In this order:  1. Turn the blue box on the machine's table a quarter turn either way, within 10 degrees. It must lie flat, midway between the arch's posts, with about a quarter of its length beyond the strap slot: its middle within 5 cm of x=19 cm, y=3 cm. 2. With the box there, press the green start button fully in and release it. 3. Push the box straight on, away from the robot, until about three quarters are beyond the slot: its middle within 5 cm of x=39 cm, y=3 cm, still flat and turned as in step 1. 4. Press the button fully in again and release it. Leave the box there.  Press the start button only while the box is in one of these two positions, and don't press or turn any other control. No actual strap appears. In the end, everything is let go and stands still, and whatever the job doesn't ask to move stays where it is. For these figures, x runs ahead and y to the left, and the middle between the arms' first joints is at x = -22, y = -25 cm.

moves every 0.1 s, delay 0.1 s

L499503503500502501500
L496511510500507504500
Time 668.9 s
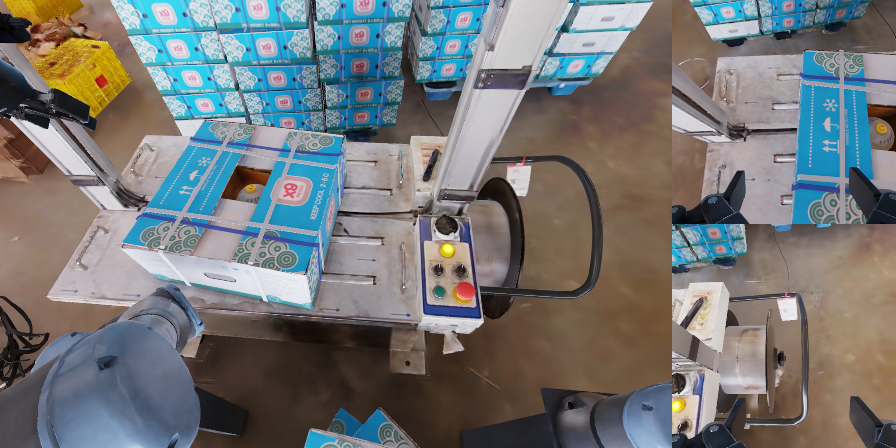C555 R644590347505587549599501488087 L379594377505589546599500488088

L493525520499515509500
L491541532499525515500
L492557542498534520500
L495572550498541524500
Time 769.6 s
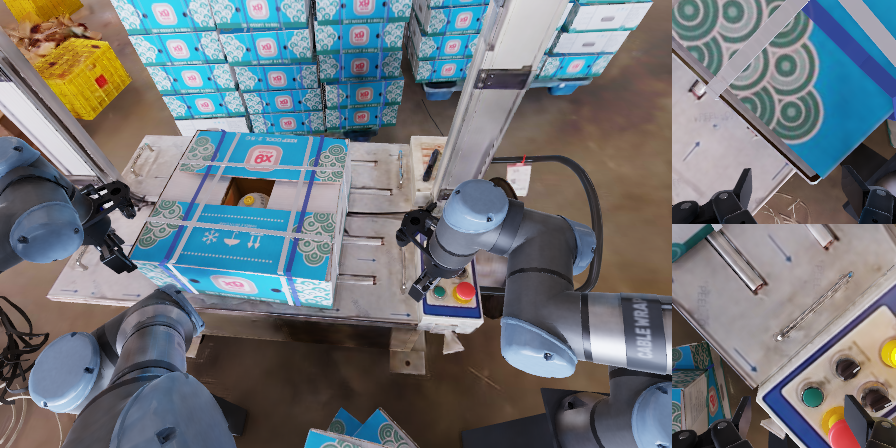C555 R542667327501600508574494567080 L380657343501600505560503420078

R395467488498507501500
R396470483498507500500
R398472480498507500500
R415478482498506500500
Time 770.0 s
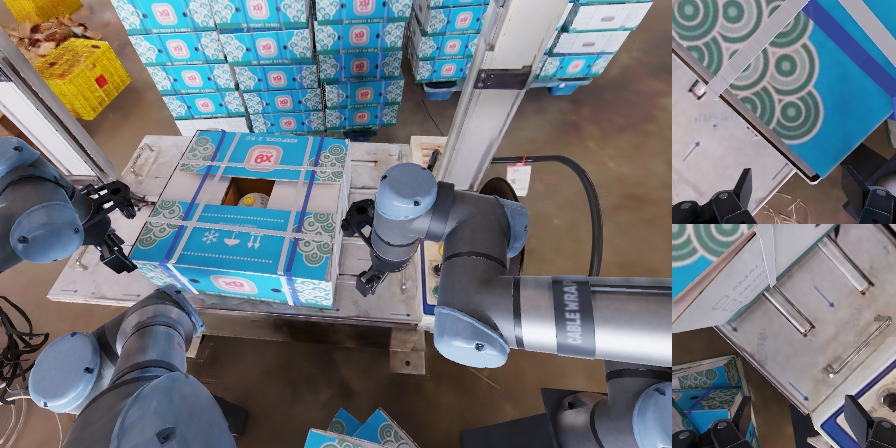C555 R517659326501600507578495562080 L380657343501600505560503420078

R441485486499504500500
R465492491
R482496495
R492498498
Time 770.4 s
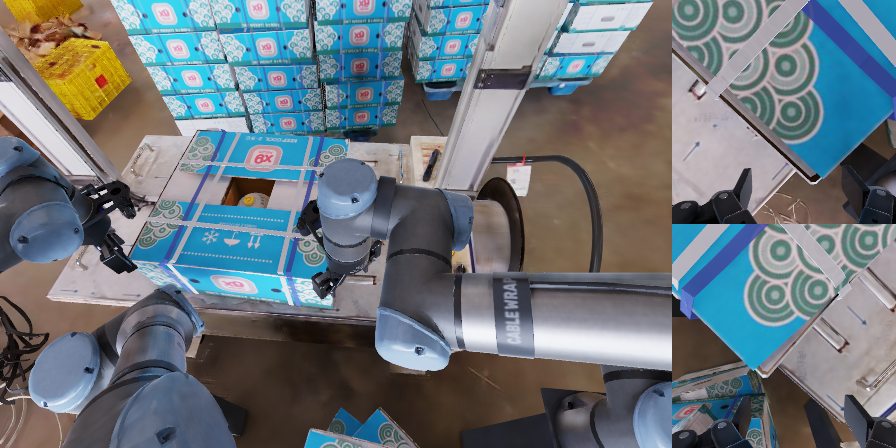C555 R500655323501600505580496559080 L380657343501600505560503420078

R496499499
hold
hold
hold
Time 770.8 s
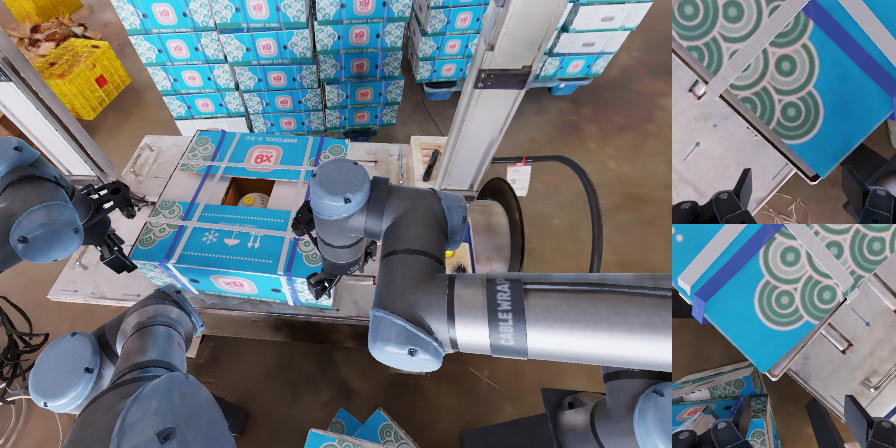C555 R499654322501600505581496559080 L380657343501600505560503420078

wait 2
R499506503 L499503502
R498510506 L499507504
R496515510 L499510505
R496518512 L499513506
R496517511 L500513506
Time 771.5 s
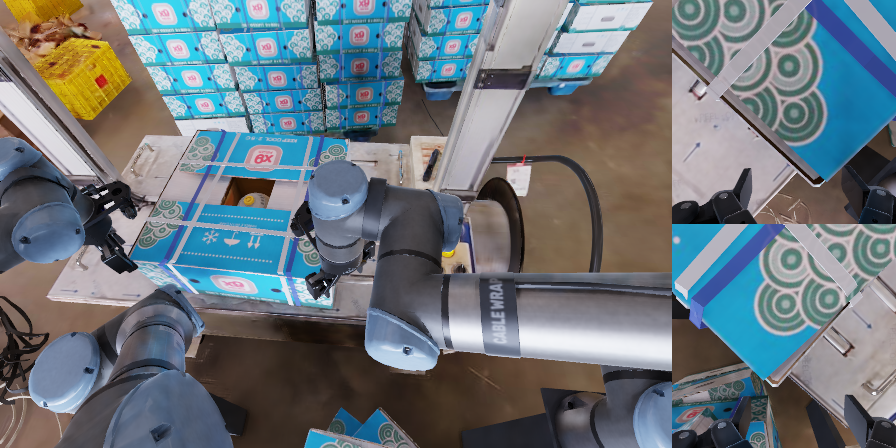C555 R498656324501600505581496559080 L379658343501600505560504420078

R495519509 L499514504
R494520506 L499515503
R493522504 L499516502
R494518502 L499514501
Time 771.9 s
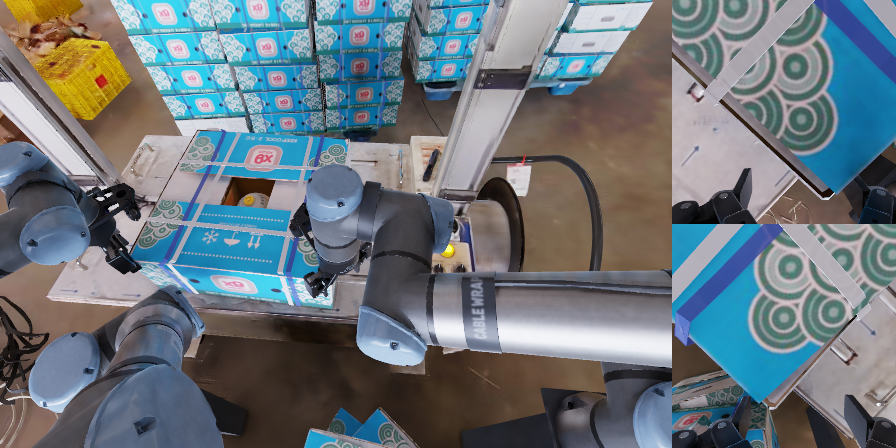C555 R497660326501600505581496559080 L379661345501600505560504420078

R497513503 L499510502
R499507503 L499505503
R501503504 L499502504
R502501505 L499500504
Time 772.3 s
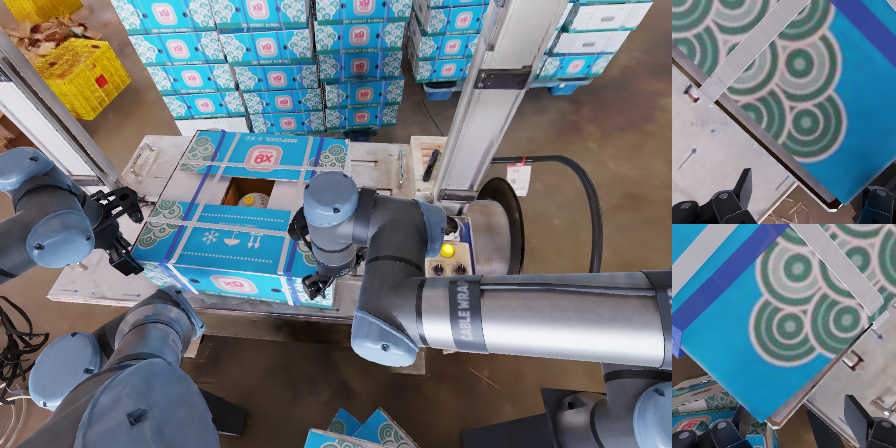C555 R495664326501600505581496559080 L379664345501600505560503420078

R503500505 L499499504
R502499505 L498498505
R502499505 L498497506
R502498505 L498497507
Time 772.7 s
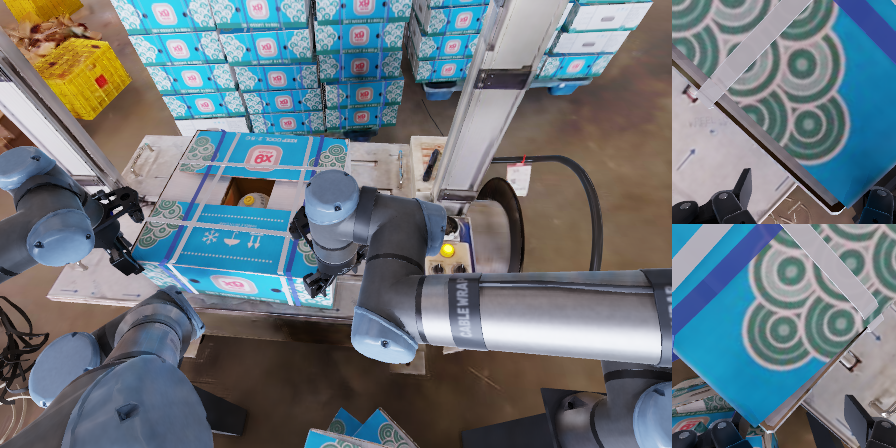C555 R496664327501600505581496559080 L379664345501600504560503420079

R502498505 L498496508
R502498505 L498496508
R502498505 L498496508
R502497505 L498495508
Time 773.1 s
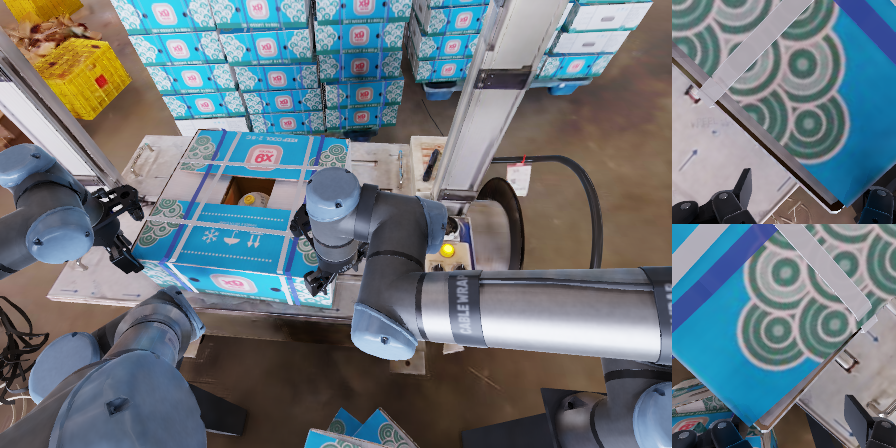C555 R496663328501600505580496559080 L379664346501600504560502420078

R502497506 L498495508
R503497507 L498495508
R503496508 L498495509
R503496508 L497495509
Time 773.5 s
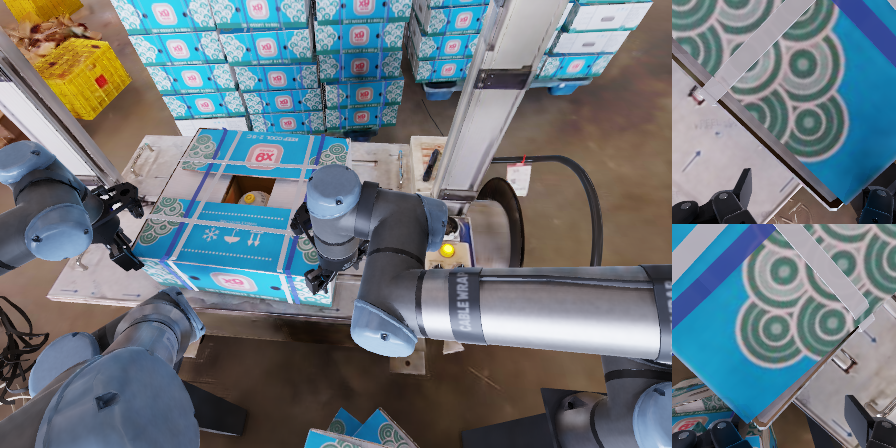C555 R497663329501600505580496559081 L379664347501600504560502420078

R503495509 L497495509
R504495509 L497494509
R504495509 L497494509
R504495509 L498494510
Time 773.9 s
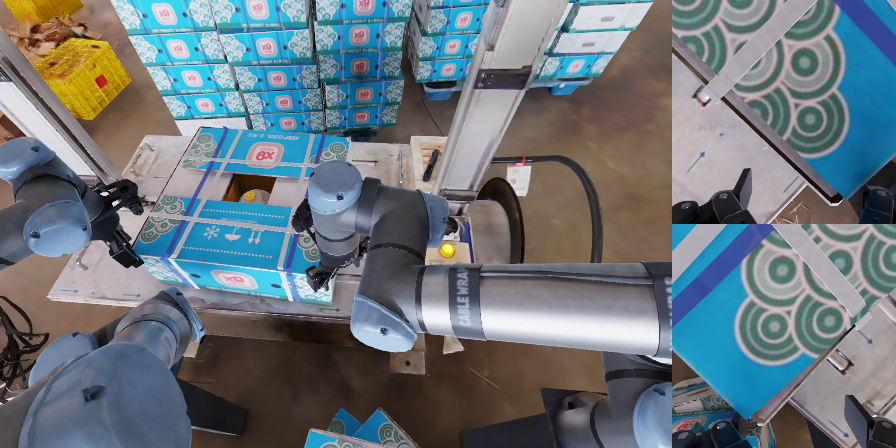C555 R497662330501600505580496559081 L378663349501600504560503420078

R504495509 L498495510
R503494510 L498495510
R503494510 L497495510
R503494510 L497495510
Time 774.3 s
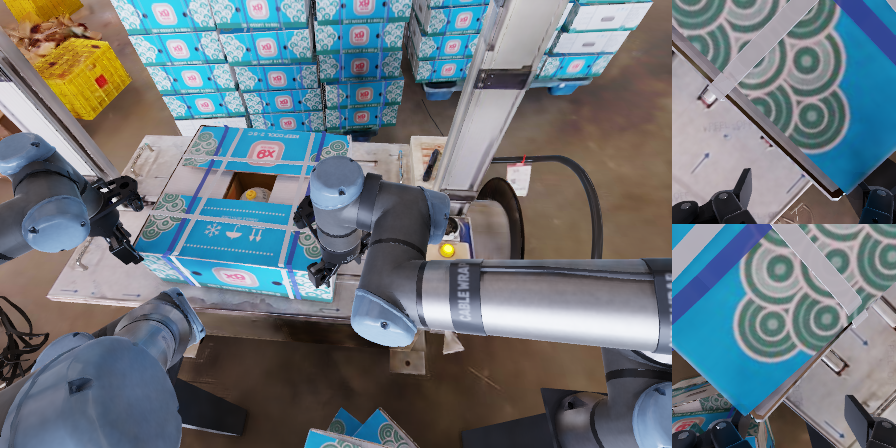C555 R498662332501600505580496559081 L378662350501600504560502420078

R503494510 L497494509
R503494510 L497494509
R503494510 L497494509
R504494509 L498495509
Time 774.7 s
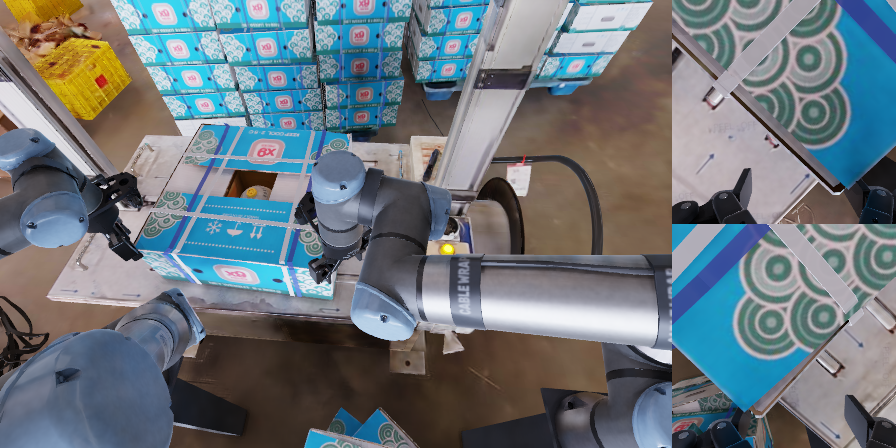C555 R499661334501600505580496559081 L378661352501600504560503420078

R504494509 L498495509
R504494509 L498495510
R504494510 L498495510
R503494510 L497494510
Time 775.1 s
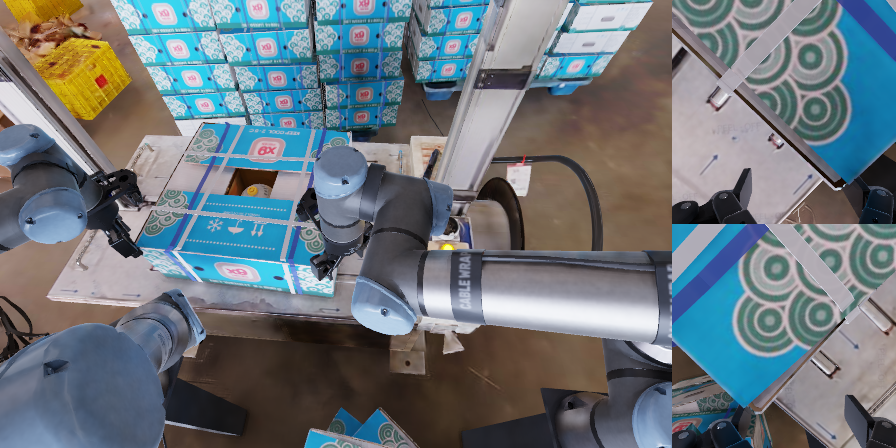C555 R499660335501600505580496559081 L378660354501600504560502420078

R503494510 L497494510
R503494510 L497494510
R503494510 L497495510
R503494509 L498495509
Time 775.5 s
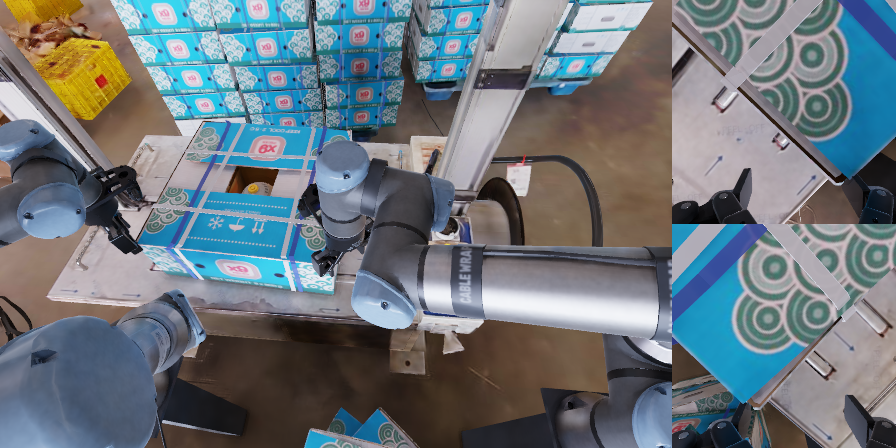C555 R500660337501600505580496559081 L377660355501600504560503420078

R503494509 L498495509
R503495509 L498495509
R503495508 L498495508
R503495508 L498495508
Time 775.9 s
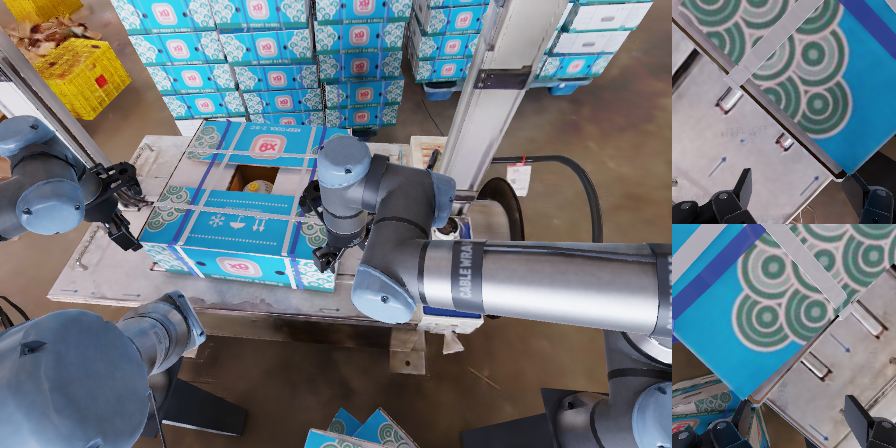C555 R501659338501600505580496559081 L377659357501600504560503420078

R503495507 L498496507
R503495507 L498496507
R502496506 L498496506
R502496506 L498497506
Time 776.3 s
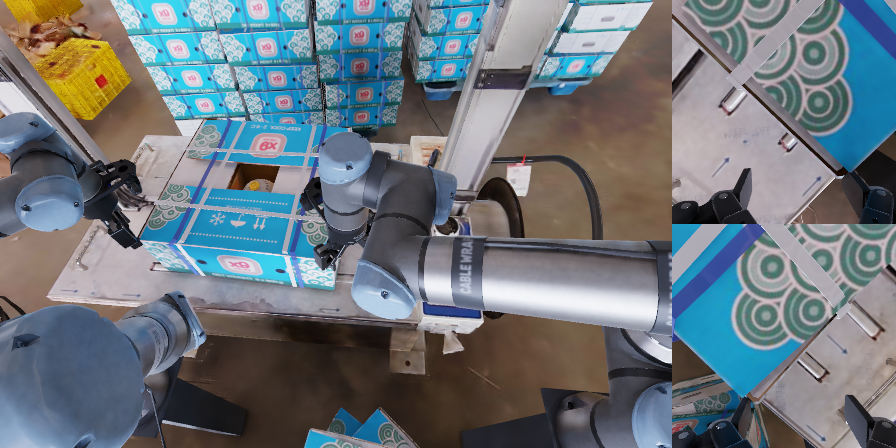C555 R501658339501600505580496559081 L377658358501600504560503420078

R502496506 L498496506
R502496506 L498496506
R502496506 L498496506
R502494503 L498495503
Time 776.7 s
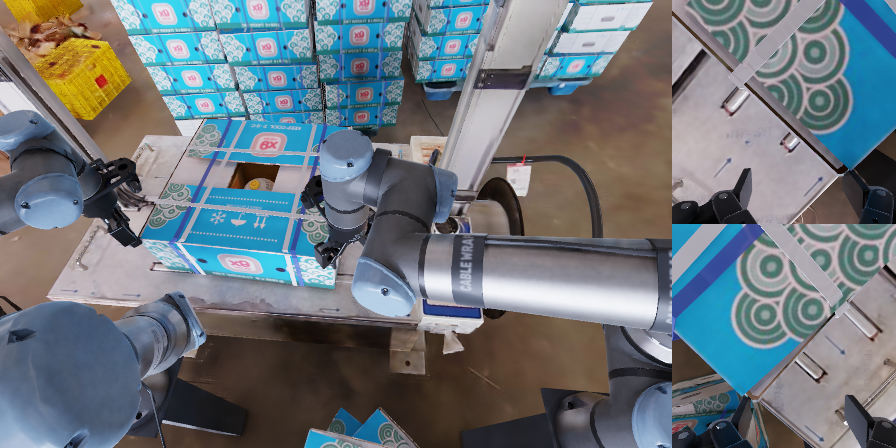C555 R501658340501600505580496559081 L377658359501600504560503420078

R501493499 L498493499
R501493499 L499494498
R500494499 L499495498
R500495499 L499497499
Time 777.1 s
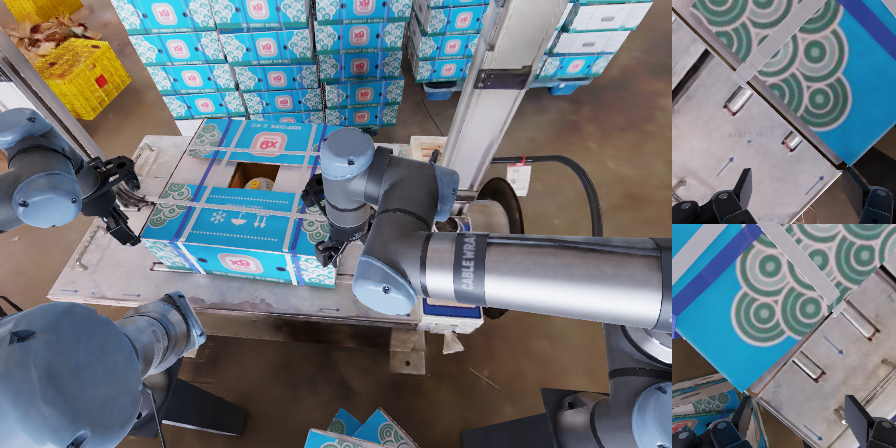C555 R502657340501600505580496559081 L377657359501600505560503420078

R500497499 L499498500
R500498500
R500498500
hold
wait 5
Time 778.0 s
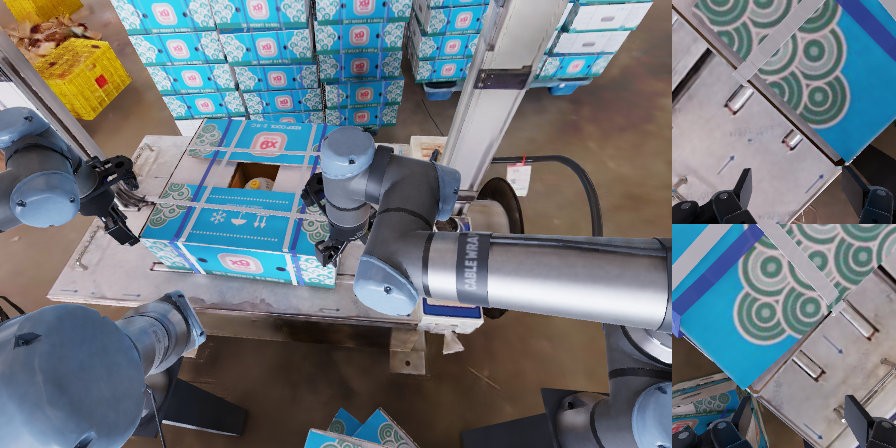C555 R502656340501600505581496559081 L376656359501600505560503420078

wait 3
R497506499 L503505498
R494511498 L506511497
R491516498 L509516496
R491518498 L510517496
R490520499 L511519496
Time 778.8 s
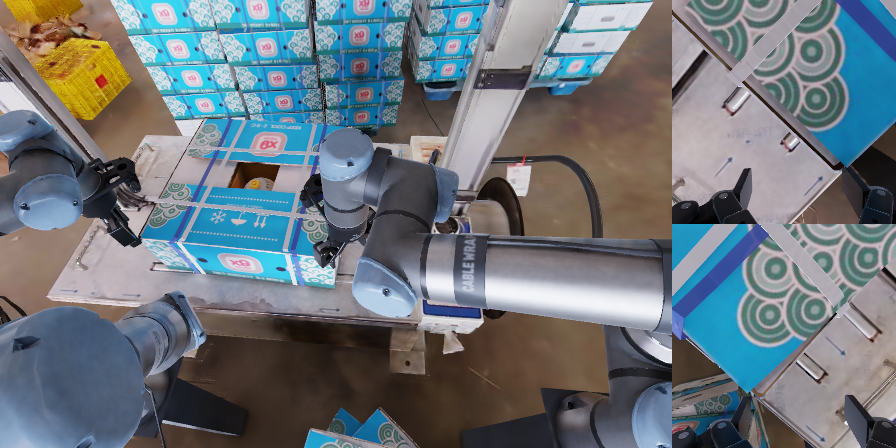C555 R501657340501600506581496559081 L377658359501600505560503420078

R490521499 L511520497
R490522500 L511521497500501500500
R493517501 L508516499
R496511503 L505511501
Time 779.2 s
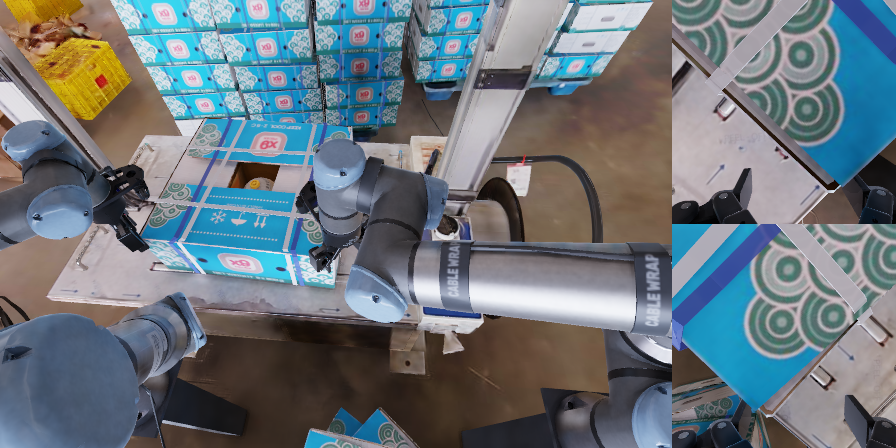C555 R498661340501600506581496559081 L379662358501600505560504420078

R499507504 L503506503
R501503504 L501503504
R502501505 L500501504
R502500505 L500500504
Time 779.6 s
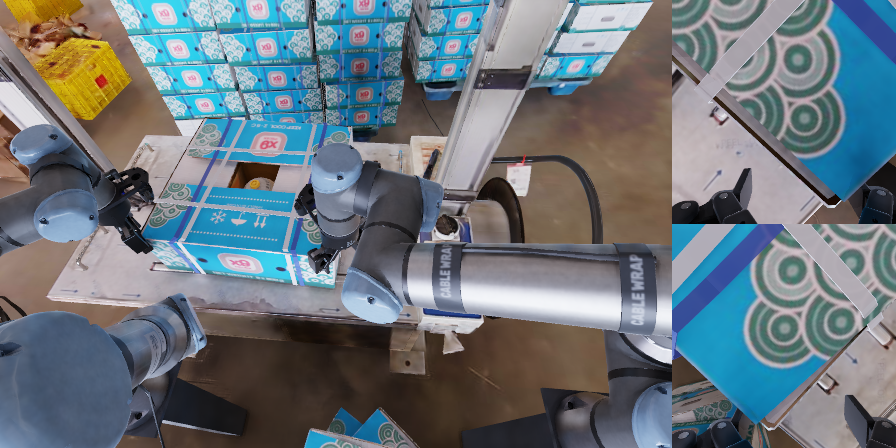C555 R498663340501600505581496559081 L381664358501600505559504419078

R502500505 L499498504
R502500505 L499498504
R501500505 L499498504
R502499505 L499498505
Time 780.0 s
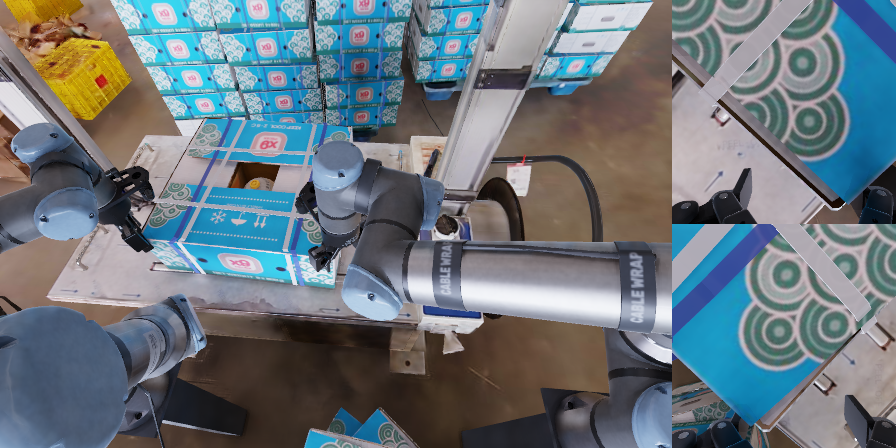C555 R498663341501600505580496559081 L381664359501600505559503419078

R502499506 L499497506
R502499507 L499497506
R502498507 L499496507
R502498508 L498496507
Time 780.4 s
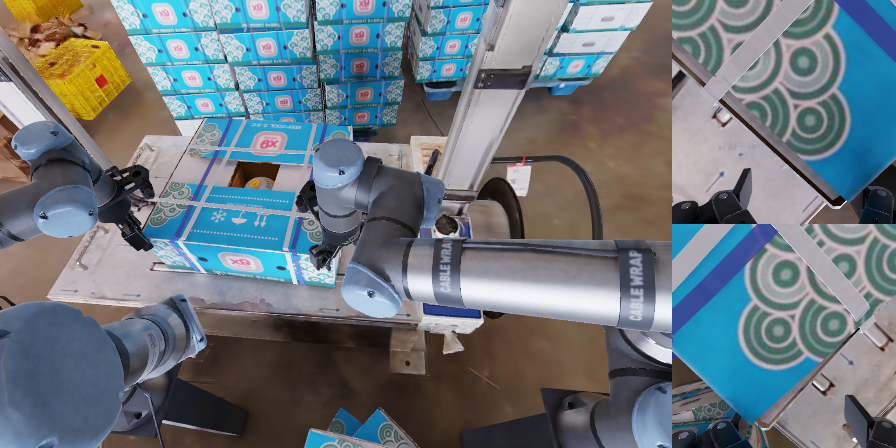C555 R498663342501600505580496559081 L380664360501600504559503419078

R503498508 L498496508
R503498509 L498496508
R503498509 L498496508
R503498509 L498496508
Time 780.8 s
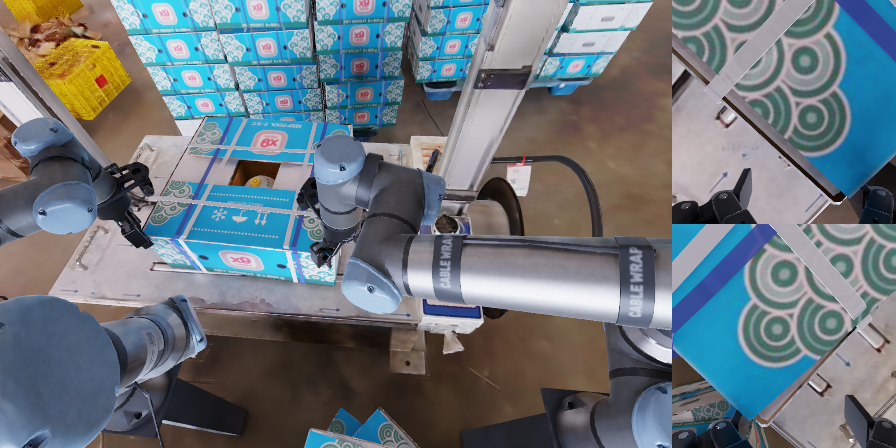C555 R499662343501600505580496559081 L380663361501600504559503419078

R503497509 L498495508
R503497510 L498495509
R503497510 L498495509
R503497510 L498496509
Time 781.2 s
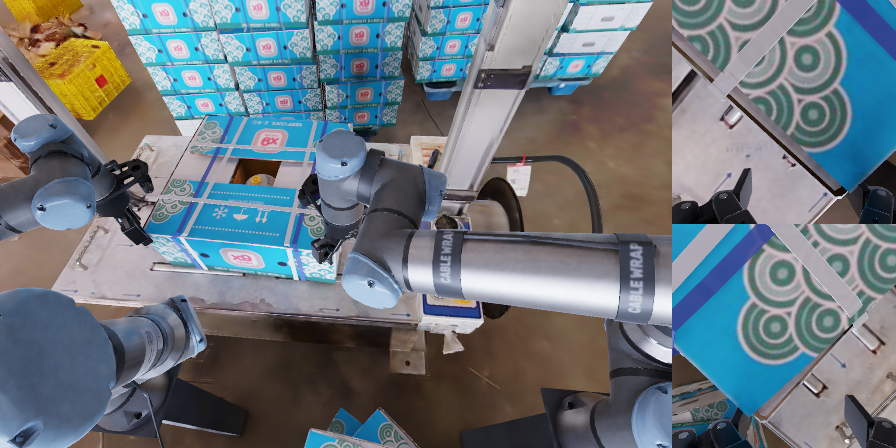C555 R499661345501600505580496559081 L380662363501600504559503419078

R503497510 L498496509
R503497510 L498496509
R504498510 L498496509
R504498510 L498495508
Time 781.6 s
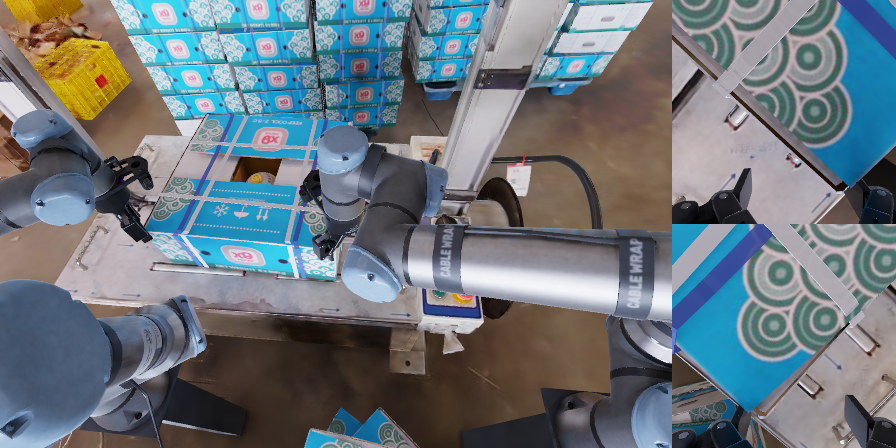C555 R500660346501600505580496559081 L380661364501600504559503419078

R504498510 L498495508
R503498509 L498495508
R503497509 L498496508
R503497509 L498496509
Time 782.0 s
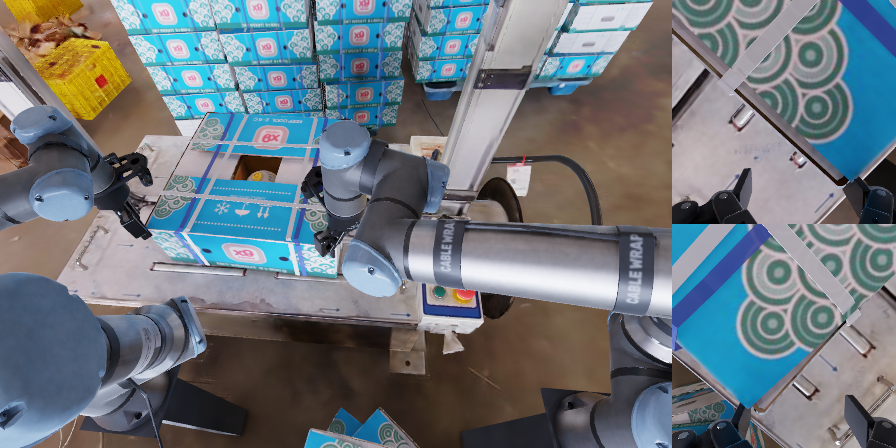C555 R501660348501600505580496559081 L379661366501600504559503419078

R503497510 L498496509501499500500
R503497510 L498496509
R503497510 L498495509
R503498510 L498495509
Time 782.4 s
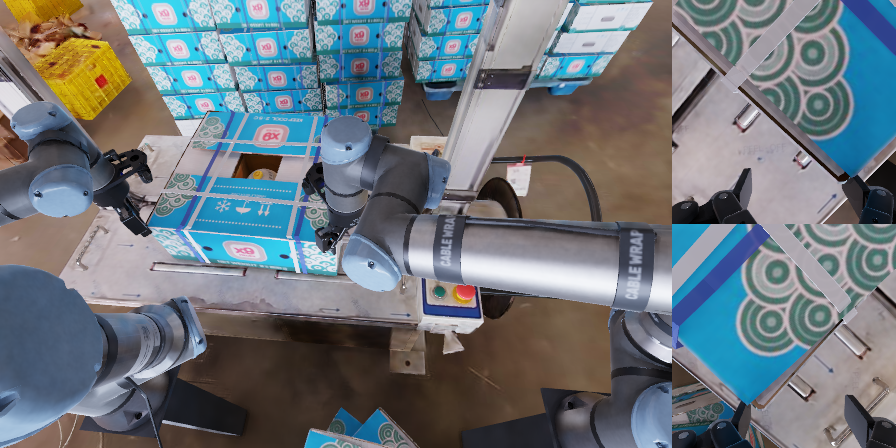C555 R501659350501600505580496559081 L379660368501600505559503419078

R504498510 L498495508
R504498510 L498496508
R504498509 L499496508
R503498509 L499496508
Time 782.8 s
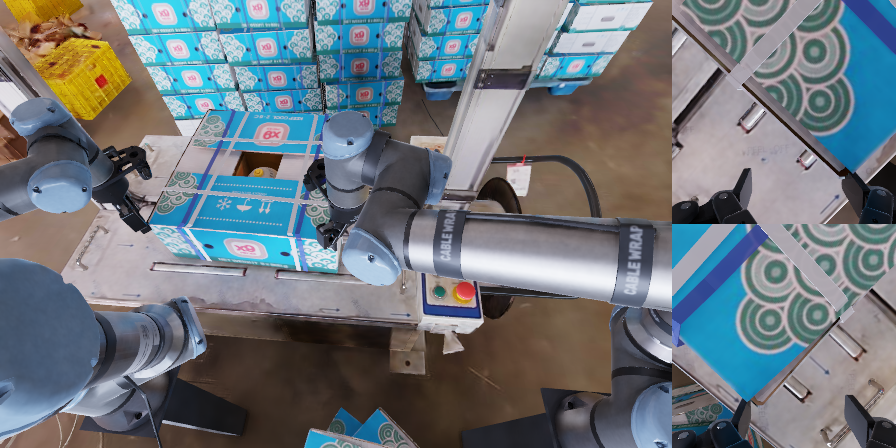C555 R502658351501600505580496559081 L379659369501600505559503420078

R503498508 L499496507
R502498508 L499496507
R502498507 L499497506
R502499507 L499497506
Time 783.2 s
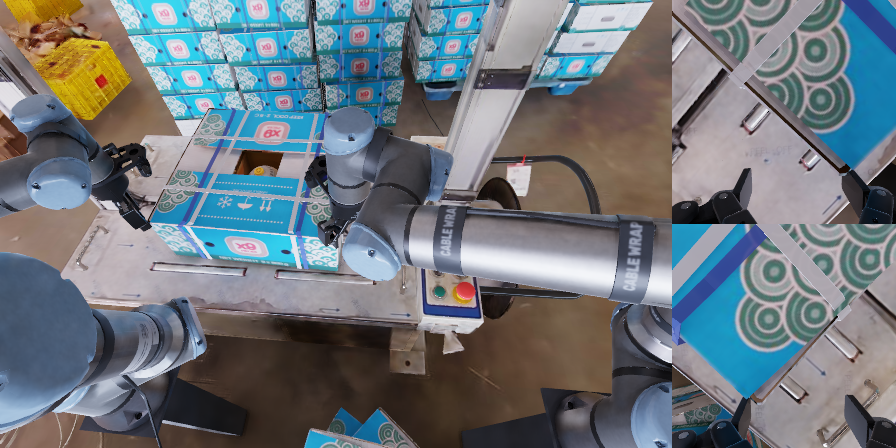C555 R503658353501600505580496559081 L379658370501600505559503420078

R502499506 L499498505
R502499506 L499498505
R502499506 L499497505
R502499506 L499497505
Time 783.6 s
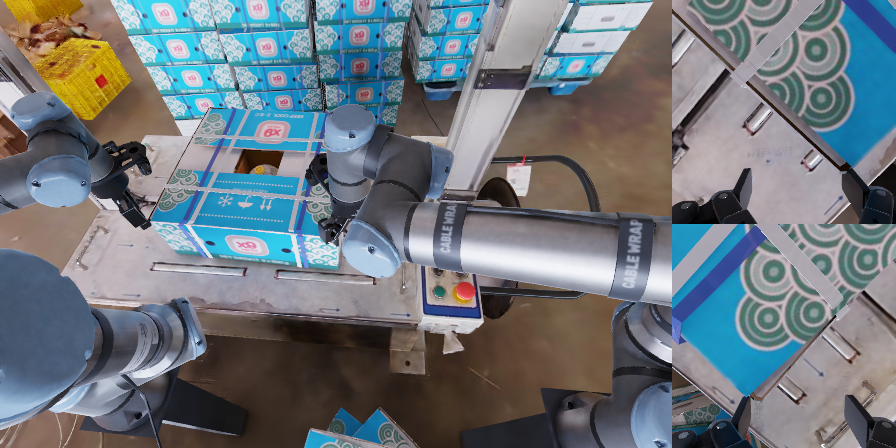C555 R503657354501600505580496559081 L378658371501600505559503420078

R502499506 L499497505
R501498502 L499496502
R501496499 L498494499
R501497499 L499495498
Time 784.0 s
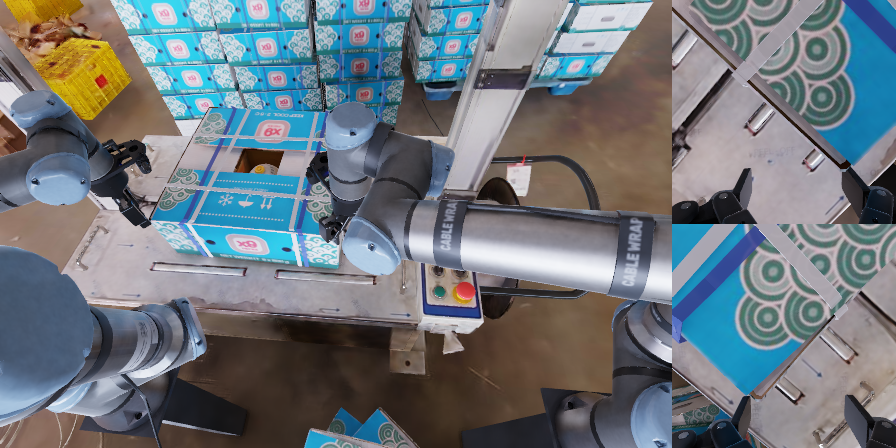C555 R503657354501600505580496559081 L378658372501600505560503420078

R501497499 L499495498
R500497499 L499497498
hold
hold
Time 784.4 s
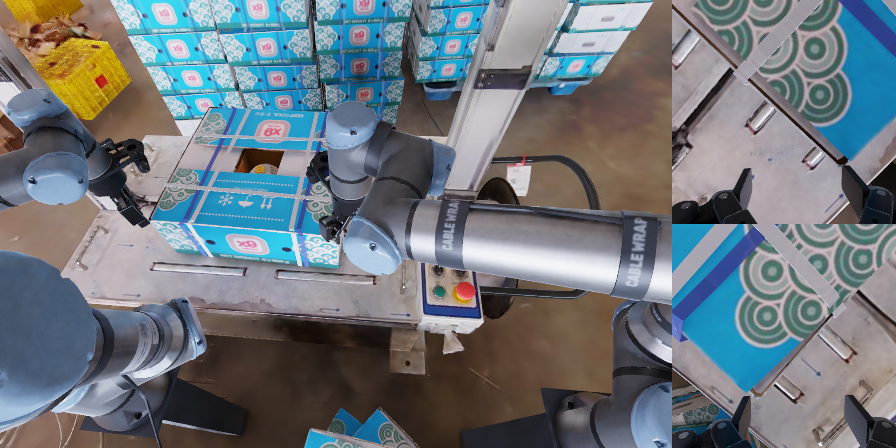C555 R504656354501600505581496559081 L378656371501600505560504420078

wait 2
R497505499 L503505499
R495510498 L507510498
R493515498 L510515496
R492518497 L511517495
R492521498 L512519496
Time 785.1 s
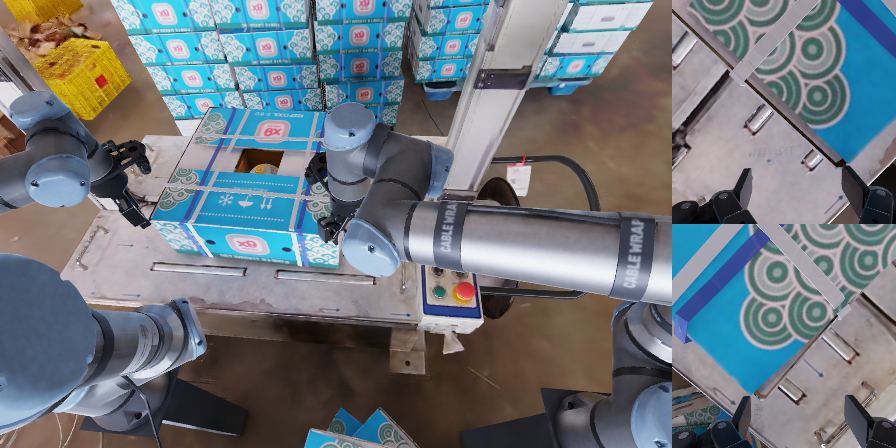C555 R503656354501600506581496559081 L379657371501600506560504420078

R492522499 L513520496
R492522500 L513521497
R494517501 L510516499
R497512503 L507511501
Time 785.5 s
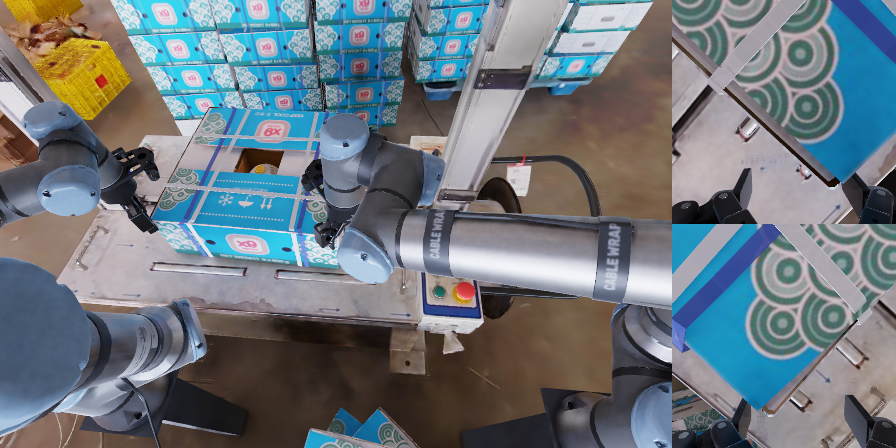C555 R500661354501600506581496559081 L382662370501600506560504420078

R500507504 L504506502
R502504504 L502503503
R502502505 L500501503
R502501505 L500500504
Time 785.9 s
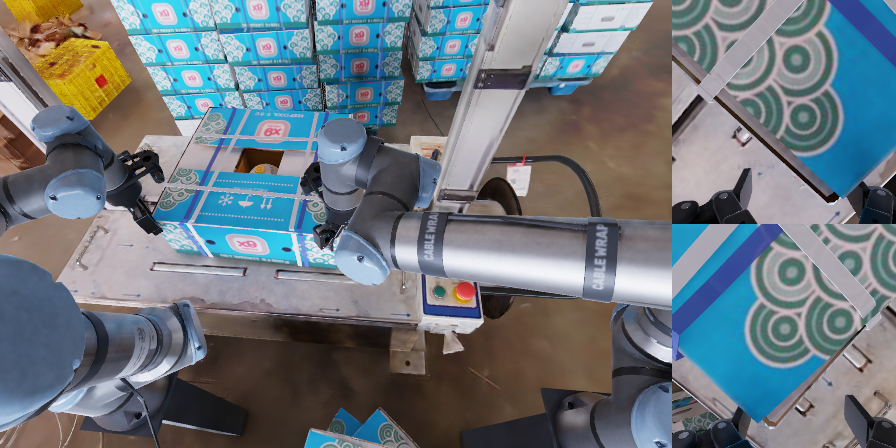C555 R500663354501600506581496559081 L383664371501600505560504420078

R502501505 L499499505
R502501505 L499499505
R502501505 L499498504
R502500505 L499498504
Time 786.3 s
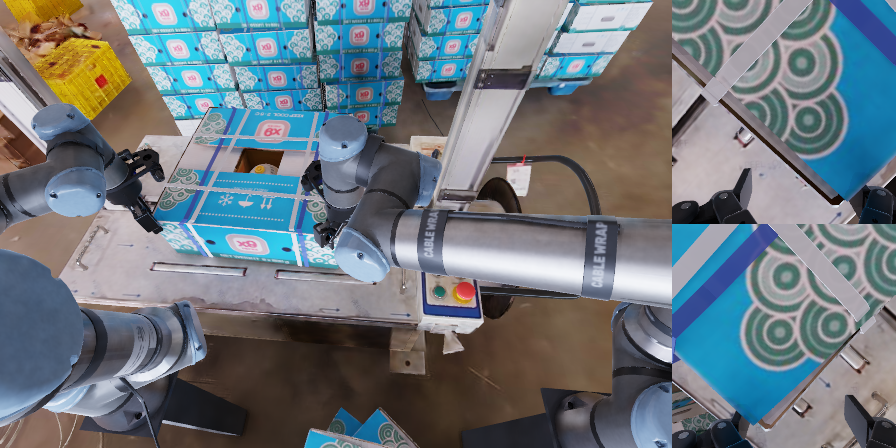C555 R500663355501600505580496559081 L383663371501600505560503420078

R503500506 L499498505
R503499507 L499497506
R503499508500499500500 L498497507
R503499508 L498497507
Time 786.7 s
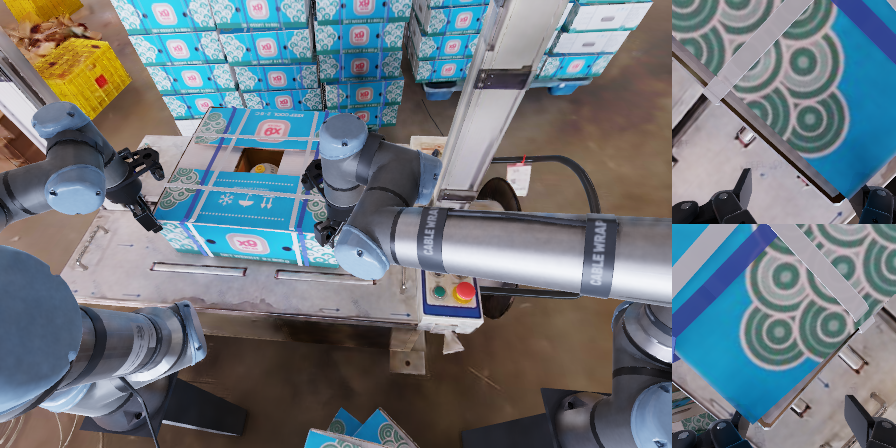C555 R501662356501600505580496559081 L383663372501600505559503420078

R503499509 L498496508500499500500
R503498509 L498496508
R503498509 L498496508
R503498509 L498496508
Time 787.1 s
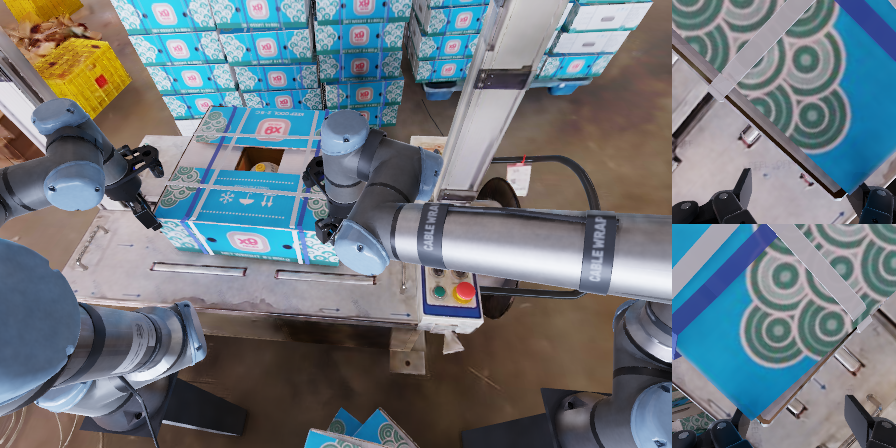C555 R501662357500600505580497560081 L382663373501600505560503420078

R503498509 L498496508
R503498510 L498496509
R504498510 L498496509
R504498510 L498496509
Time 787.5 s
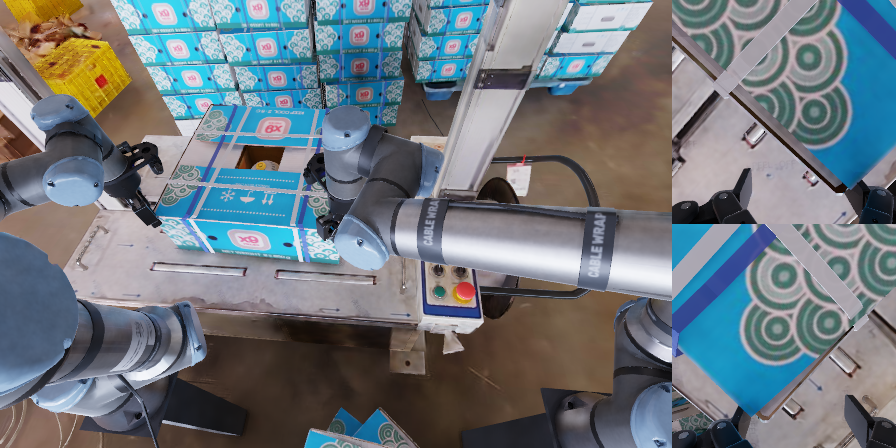C555 R502661358500600505580497560081 L382662375501600504560503420078

R504498510 L499496509
R504498510 L499496508
R503498510 L498496508
R503498509 L498496508
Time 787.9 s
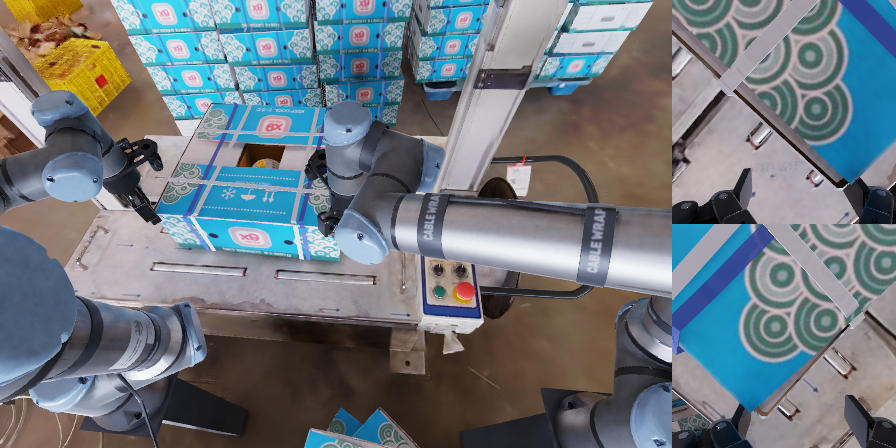C555 R502660360500600505580497560081 L382661377501600504560503420078

R503498509 L498496508
R503498510 L498496509
R504498510 L498496509
R504498510 L498496509
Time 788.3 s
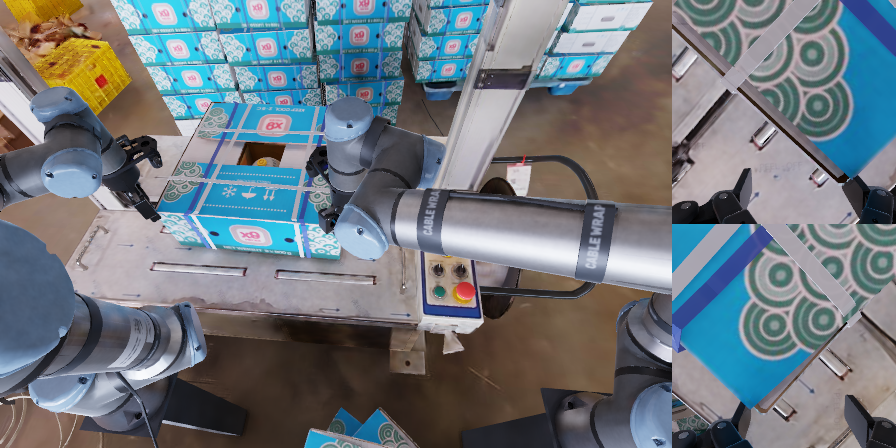C555 R503659362500600505580497560081 L381660378501600504560503420078

R504498510 L498496509
R504498509 L498496508
R503498509 L498496508
R503498509 L498496508501499501500
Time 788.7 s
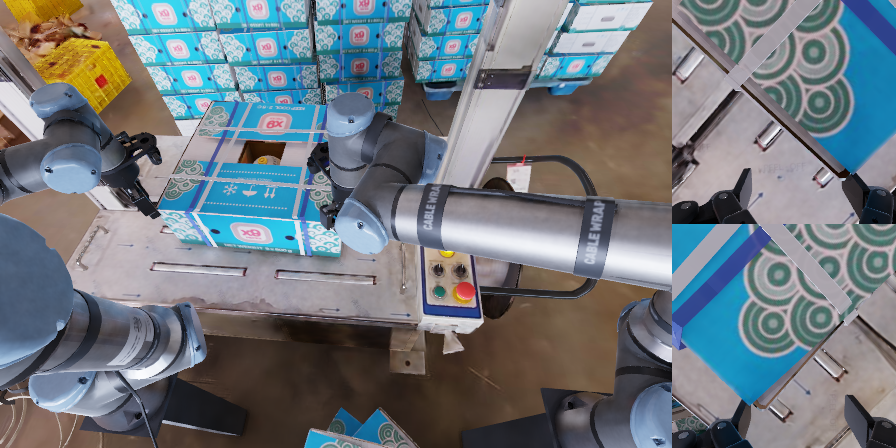C555 R504659363500600505580497560081 L381659380501600504560503420078

R503498510 L498496508
R503498510 L498496509
R504498510 L498496509
R504498510 L498496509
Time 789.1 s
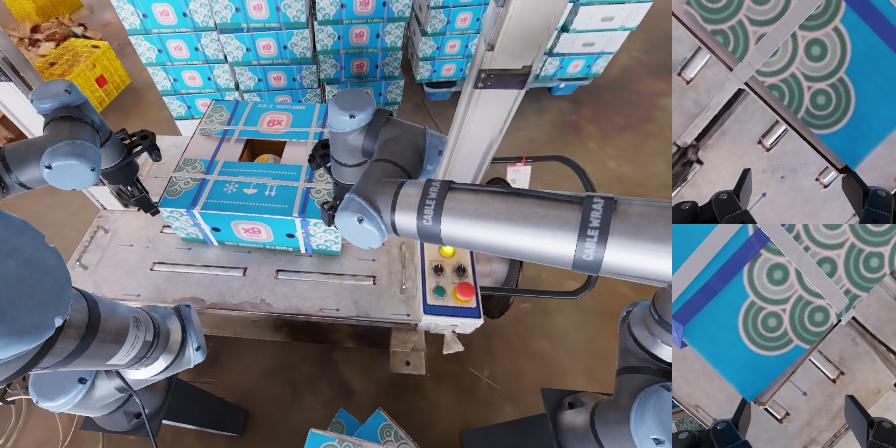C555 R504658365500600505580497560081 L381659381501600505561503421078

R504498510 L498497509
R504498510500499499500 L498497508
R503497506 L499495504
R502496502 L499494500
